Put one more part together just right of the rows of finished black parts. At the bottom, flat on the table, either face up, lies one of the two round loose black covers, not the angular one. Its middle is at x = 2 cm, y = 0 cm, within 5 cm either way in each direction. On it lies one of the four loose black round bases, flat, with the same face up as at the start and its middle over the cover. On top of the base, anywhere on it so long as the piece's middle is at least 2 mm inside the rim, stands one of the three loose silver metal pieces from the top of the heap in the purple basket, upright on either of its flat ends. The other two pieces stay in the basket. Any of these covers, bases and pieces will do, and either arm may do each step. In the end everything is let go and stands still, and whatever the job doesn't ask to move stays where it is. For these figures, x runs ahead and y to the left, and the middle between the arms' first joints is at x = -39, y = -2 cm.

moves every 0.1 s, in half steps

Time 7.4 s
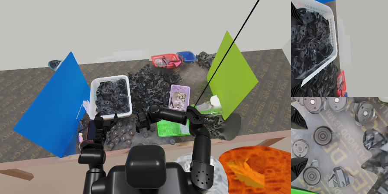C556 R497796371500600500597500525054e573718344 L440748388509524597600500490095e434780268

R531532465
R511538482
R503522495
R504506499e501492502
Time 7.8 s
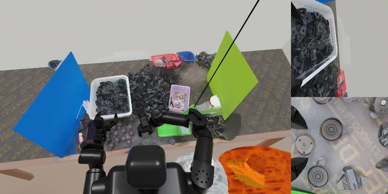C556 R501802365501600500597499526054e577721343 L440748388509524597600500490095e434780268

Re501488502
R501498504
hold
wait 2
R501502502
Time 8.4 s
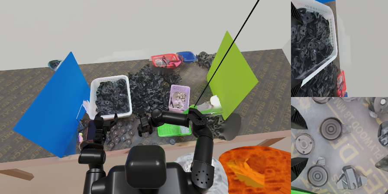C556 R501802365500600500597500526054e577720343 L440748388509524597600500490095e434780268

R503508501
R503508501
R502510499
R501512497
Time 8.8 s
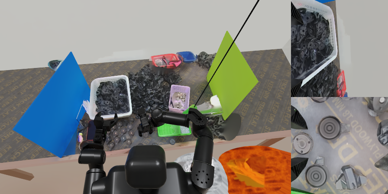C556 R501803366500600500597500525054e578720343 L440748388509524597600500490095e434780268

R501512497e497490503
R499510498e495488504
R500506500
R499508498
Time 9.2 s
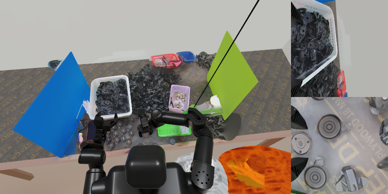C556 R501805366500600500597500525054e577719343 L440748388509524597600500490095e434780268

R498508501
R497510499
R499510498
R500500500
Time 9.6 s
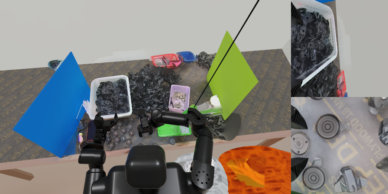C556 R501806366500600500597500525054e577720343 L440748388509524597600500490095e434780268

hold
hold
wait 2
R500498500500500500473
R500496500500500500473
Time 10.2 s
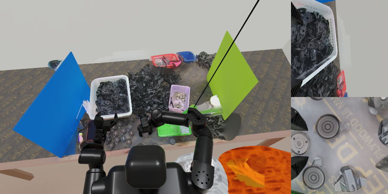C556 R501805366500600500597500525046e577719343 L440748388509524597600500490095e434780268

R500498500500500500479
R499500498500500500486
R499500498500500500486
R501500497500500500486
hold
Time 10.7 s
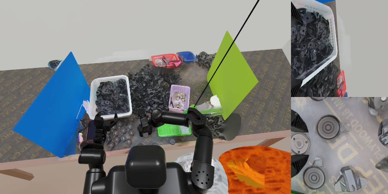C556 R501805366500600500597500526042e577719343 L440748388509524597600500490095e434780268

hold
hold
R501480502
R499460503
R483450520
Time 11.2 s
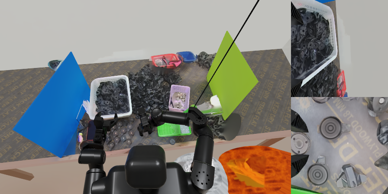C556 R501801366501600500597499525042e576717344 L440748388509524597600500490095e434780268

R470452532
R455474550
R445494564
R459518549
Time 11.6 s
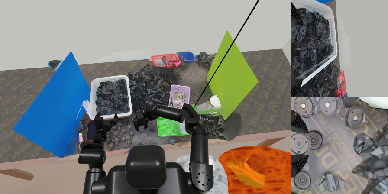C556 R493797375500600500597500526042e566715346 L440748388509524597600500490095e434780268

R478532530
R493534511
R496524501
R497510499e497518497
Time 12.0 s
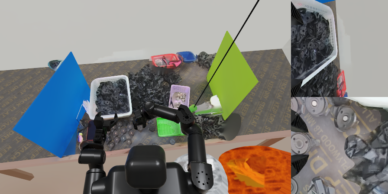C556 R491802379500600501597499525042e561718345 L440748388509524597600500490095e434780268

R497504499e499514498
R497502497
hold
hold
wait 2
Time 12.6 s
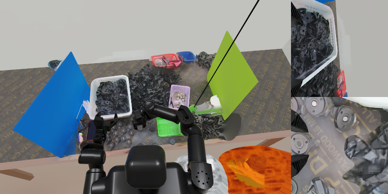C556 R490802379500600501597500525042e560719345 L440748388509524597600500490095e434780268

R499502498500500500514
R499500498500500500512
R503478501500500500509
R504454507
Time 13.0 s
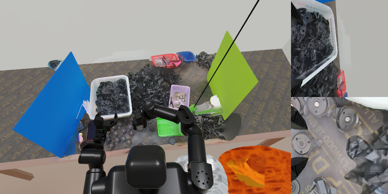C556 R491802378501600500597499526053e561719345 L440748388509524597600500490095e434780268

R525428526502508499500
R546416540506516498500
R570426562512534498500
R577442566514544498500
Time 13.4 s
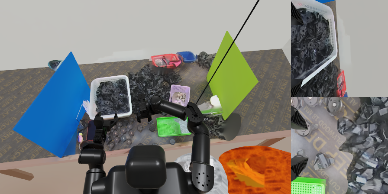C556 R502786388503600505600497507053e571712345 L440748388509524597600500490095e434780268

R586456567515548495500
R585462570515550495500
R587466571515550495500
R589466570515550495500
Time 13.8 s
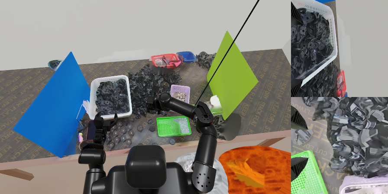C556 R518780400509599512597494475053e580709344 L440748388509524597600500490095e434780268

R589464568515550495500
R589464570515550495500
R590464572515550495500
R592466572515552493500
